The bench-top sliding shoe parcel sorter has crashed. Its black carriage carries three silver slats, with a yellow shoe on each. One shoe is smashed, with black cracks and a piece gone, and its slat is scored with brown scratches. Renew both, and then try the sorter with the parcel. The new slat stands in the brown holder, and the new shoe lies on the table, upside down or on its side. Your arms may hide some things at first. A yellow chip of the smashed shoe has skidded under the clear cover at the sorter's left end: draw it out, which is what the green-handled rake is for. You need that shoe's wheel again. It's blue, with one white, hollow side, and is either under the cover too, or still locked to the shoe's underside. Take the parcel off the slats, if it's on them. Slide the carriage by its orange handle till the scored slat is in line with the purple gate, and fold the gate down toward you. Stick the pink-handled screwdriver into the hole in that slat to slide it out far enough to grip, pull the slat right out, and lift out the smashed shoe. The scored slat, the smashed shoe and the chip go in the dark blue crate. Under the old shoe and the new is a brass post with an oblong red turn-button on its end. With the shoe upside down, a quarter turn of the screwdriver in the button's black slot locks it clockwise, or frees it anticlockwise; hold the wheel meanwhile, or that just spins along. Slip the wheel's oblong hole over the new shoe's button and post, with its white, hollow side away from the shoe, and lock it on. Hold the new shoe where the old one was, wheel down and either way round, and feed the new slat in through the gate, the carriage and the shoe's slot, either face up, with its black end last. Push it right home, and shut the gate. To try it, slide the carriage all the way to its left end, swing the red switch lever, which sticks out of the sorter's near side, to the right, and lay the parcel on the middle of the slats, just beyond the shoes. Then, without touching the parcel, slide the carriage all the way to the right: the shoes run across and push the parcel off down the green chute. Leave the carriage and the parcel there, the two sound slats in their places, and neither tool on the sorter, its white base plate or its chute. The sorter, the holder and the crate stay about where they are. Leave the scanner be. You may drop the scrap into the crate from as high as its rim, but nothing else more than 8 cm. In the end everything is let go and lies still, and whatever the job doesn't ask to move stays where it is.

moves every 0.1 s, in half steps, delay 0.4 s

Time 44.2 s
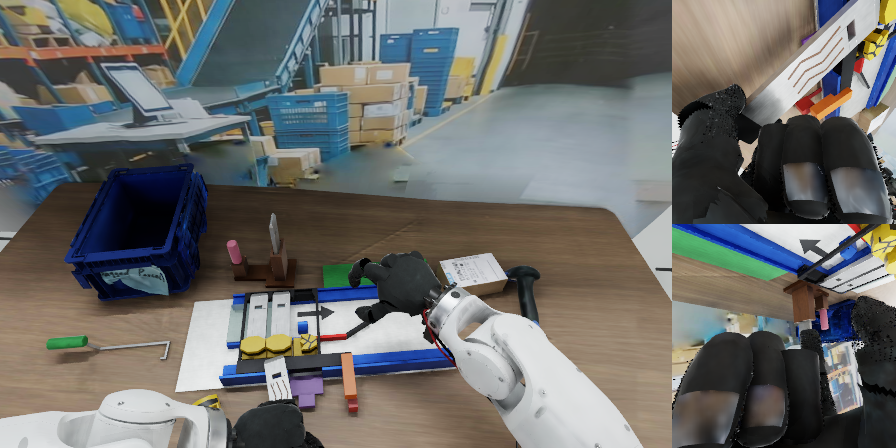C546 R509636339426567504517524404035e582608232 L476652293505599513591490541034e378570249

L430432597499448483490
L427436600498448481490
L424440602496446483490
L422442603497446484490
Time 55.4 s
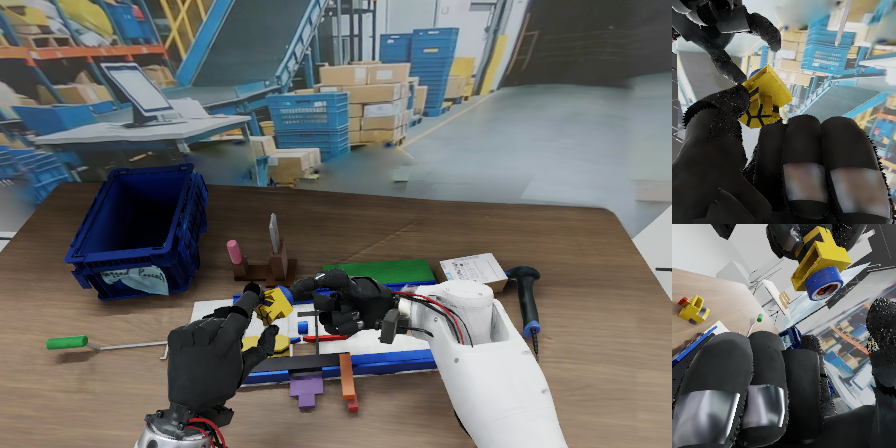C546 R488619330422437496562425475049e557614243 L473611317572520566461433563028e390593225

L501492502
L501492502
L501496502
hold
hold
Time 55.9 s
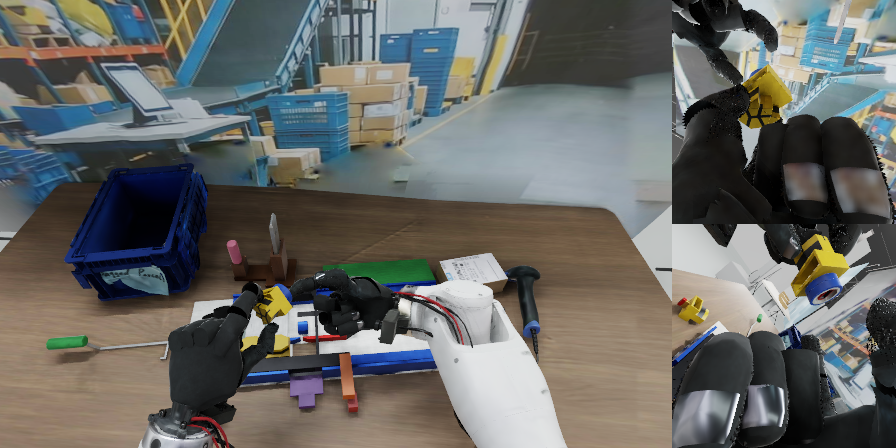C546 R488618330422437496562425475049e556614243 L473611317572519566460433562028e391595225

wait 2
R478488489
R458478478502498499500
R453476474503496497496
R462480479
R477490488502498499485
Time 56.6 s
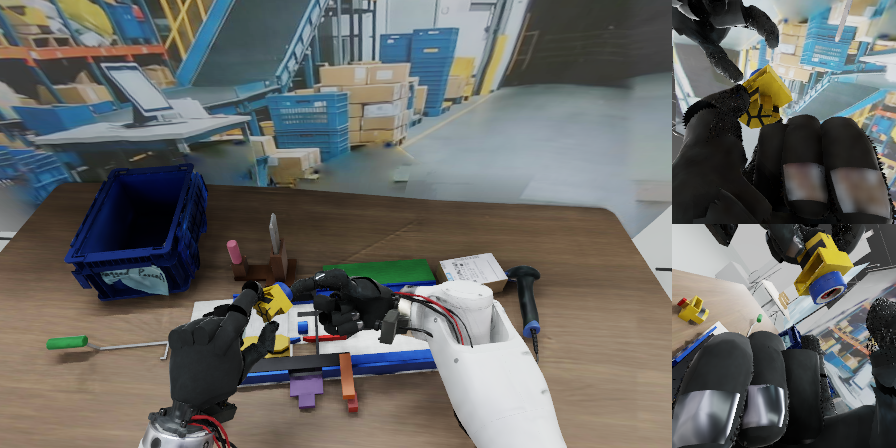C546 R487618329423437497562426475049e556614242 L473610317572518567460433562028e391595225

R491498495502498499486
R497502500500498497483
R499500498500498497488
R499500498500500500491
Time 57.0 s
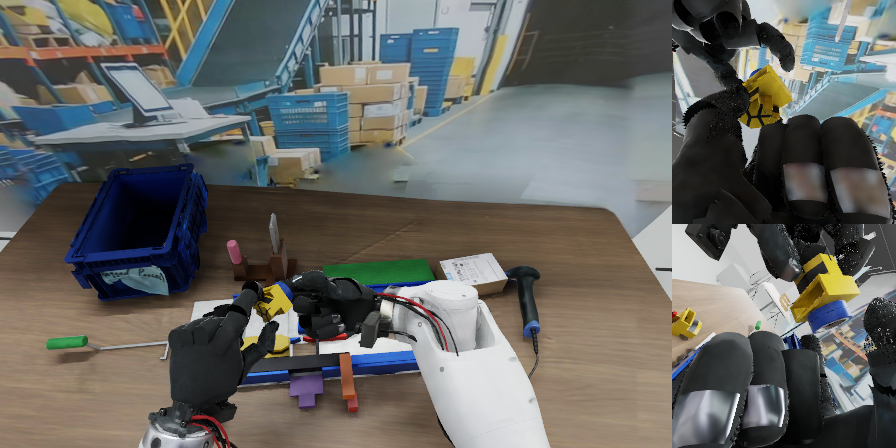C546 R479614325422437495562425475035e553614240 L473610317572518567460433562028e391595225

R499500498500500500491
R499502498500500500491
hold
L496502501500500500514
